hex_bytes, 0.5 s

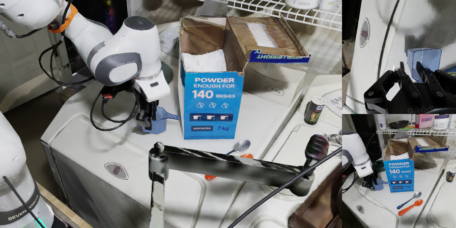R -61 649 736, 4 99 12, 29 -13 95, 31. Camera 706, 0 64 77, 100 0 0

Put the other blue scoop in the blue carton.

8007FD7FB800800800A46
